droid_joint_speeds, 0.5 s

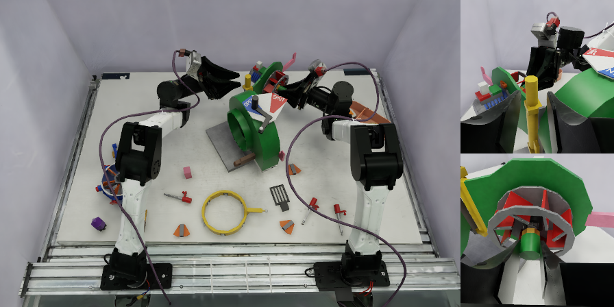R joints 2 125 75 57 -53 9, 546 -144 169, 57 82 6, 82 -57 -6, 22. L joints -14 139 103 83 63 -43, 508 15 265, 9 -94 33, -99 -10 -1, 31. Camera -165 18 971, 51 2 -86, -1 -100 -2

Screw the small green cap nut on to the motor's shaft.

[0.02, 0.02, 0.03, -0.02, 0.03, 0.00, 1.00, 0.00, 0.00, 0.00, 0.00, 0.00, 0.00, 0.62]
